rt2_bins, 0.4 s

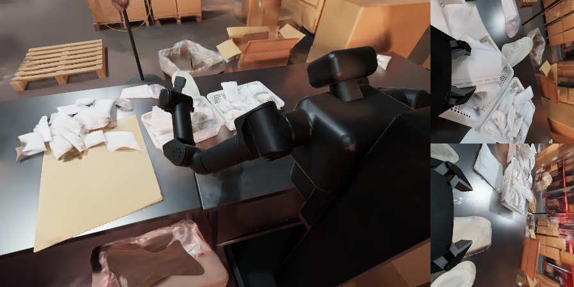R 353 -422 195, 74 32 -59, 39 -92 -1, 107. L 585 352 185, 56 -40 -72, -58 -82 0, 68. Camera -350 489 899, 66 -21 -72, -31 -95 0

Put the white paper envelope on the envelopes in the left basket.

0 128 128 128 128 128 128 0 129 128 122 128 128 128 188
